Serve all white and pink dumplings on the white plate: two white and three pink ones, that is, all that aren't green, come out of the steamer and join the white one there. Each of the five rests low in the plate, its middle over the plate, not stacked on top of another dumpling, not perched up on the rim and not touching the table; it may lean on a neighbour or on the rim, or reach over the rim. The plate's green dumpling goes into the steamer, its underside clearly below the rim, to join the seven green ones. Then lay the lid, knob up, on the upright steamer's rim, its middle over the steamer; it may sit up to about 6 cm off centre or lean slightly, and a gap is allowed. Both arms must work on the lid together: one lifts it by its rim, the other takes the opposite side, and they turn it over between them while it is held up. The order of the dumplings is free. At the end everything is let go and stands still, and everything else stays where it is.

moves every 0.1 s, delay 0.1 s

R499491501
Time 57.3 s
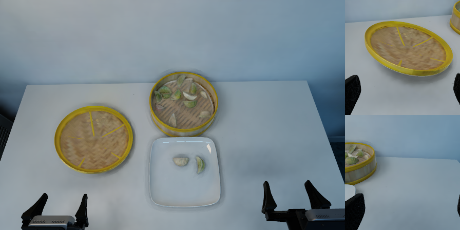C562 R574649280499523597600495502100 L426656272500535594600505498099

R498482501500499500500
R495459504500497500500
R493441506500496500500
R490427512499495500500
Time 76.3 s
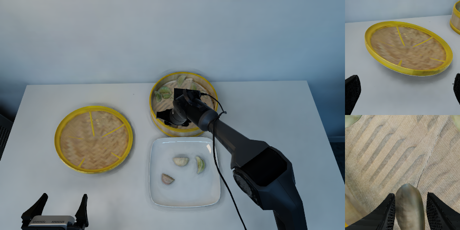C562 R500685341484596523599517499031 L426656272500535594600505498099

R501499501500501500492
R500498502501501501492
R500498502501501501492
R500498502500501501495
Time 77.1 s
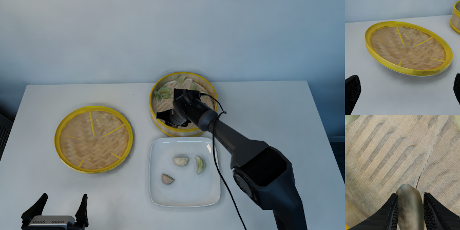C562 R500685341484596523599517499027 L426656272500535594600505498099

R500499502
R500499501
hold
R502489499
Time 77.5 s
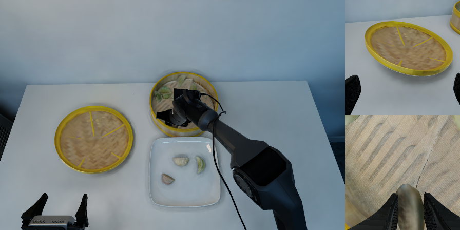C562 R500685341484596522599517498027 L426656272500535594600505498099

R503478496
R506458488501498500500
R508439482502497501500
R513441465502496502500
R516452447501495501500
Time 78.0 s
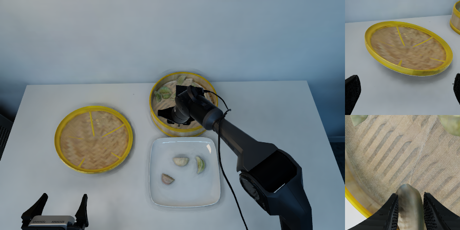C562 R502675338484596522599517499027 L426656272500535594600505498099

R517474432501494500500
R517488427501493501500
R517494426503493502500
R517495427503494502500
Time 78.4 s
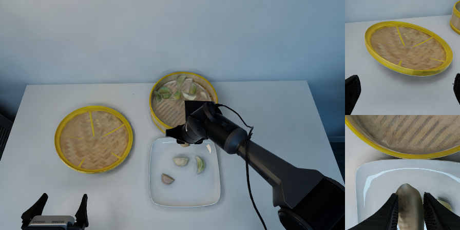C562 R511667311484597517599515506027 L426656272500535594600505498099

R516497430504494503500
R516499433504494502500
R510513450504495502500
R505527465504496502500
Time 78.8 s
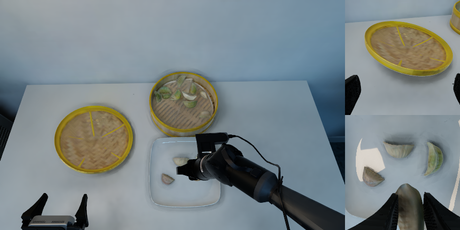C562 R518669287483597516598515511027 L426656272500535594600505498099

R497538487504497502500
R493543501504497503500
R490538509504498502500
R492534510503498502500
